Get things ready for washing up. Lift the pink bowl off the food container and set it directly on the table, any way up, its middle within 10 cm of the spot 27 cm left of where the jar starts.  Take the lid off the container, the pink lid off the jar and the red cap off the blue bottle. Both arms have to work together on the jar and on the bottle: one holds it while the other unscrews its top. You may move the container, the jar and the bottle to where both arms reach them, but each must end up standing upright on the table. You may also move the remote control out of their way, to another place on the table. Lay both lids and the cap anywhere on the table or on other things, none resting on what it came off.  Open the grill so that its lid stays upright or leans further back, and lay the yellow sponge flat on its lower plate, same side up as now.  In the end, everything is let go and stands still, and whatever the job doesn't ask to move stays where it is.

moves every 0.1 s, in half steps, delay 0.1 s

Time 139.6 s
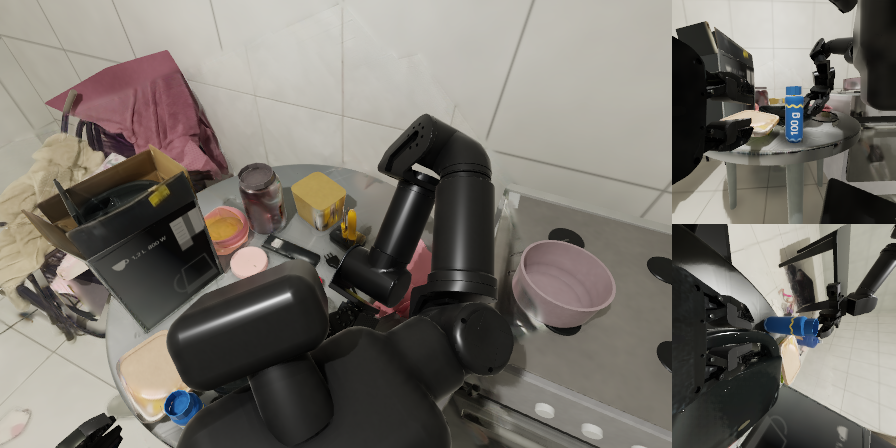C547 R454685316418552477466489594027e546590376 L401676295556518581491598485027e394617189

R497470503488500497490
R495466506486500496490e515460482
R495464506486500498490
R495464506486500498490
R495470506487500499490
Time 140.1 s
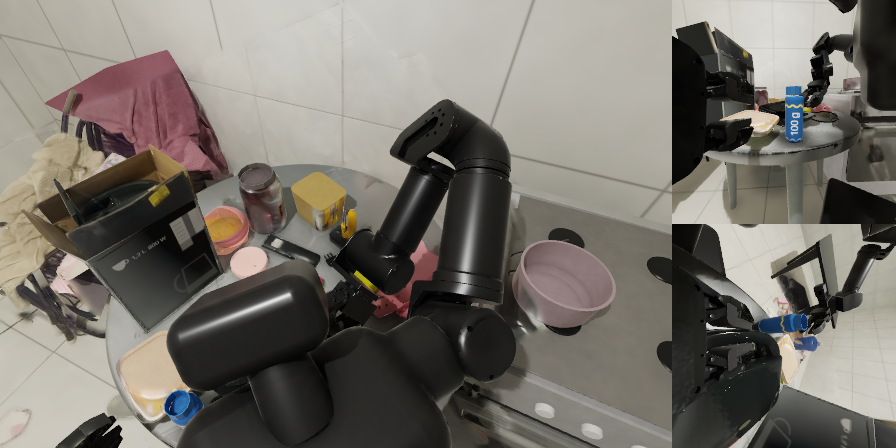C547 R454679317420552470466503594027e551583372 L401676295556518581491598485027e394617189

R494470508487500499490
R491466511486500498490
R492466514486500496490
R492466514486500496490
R492470512490500498490
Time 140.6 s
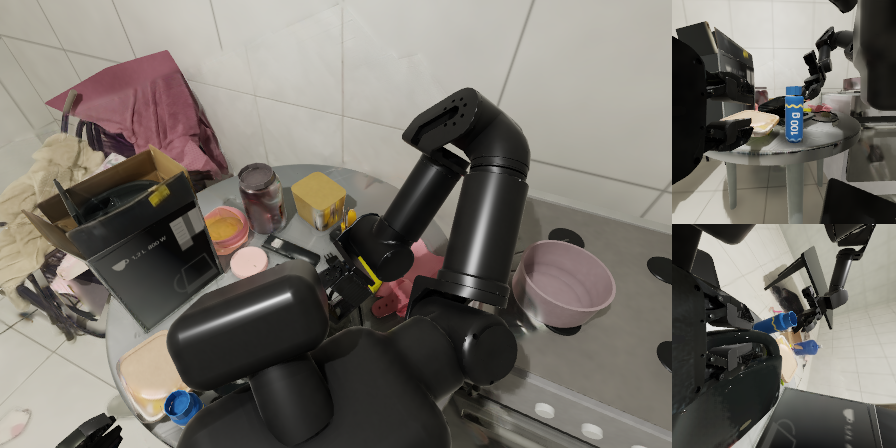C547 R454672319423552462467518593027e555576368 L401676295556518581491598485027e394617189

R492472514489500500490
R491470516487500499490
R490468517487500499490
R489468519488500497490
R490472517490500498490
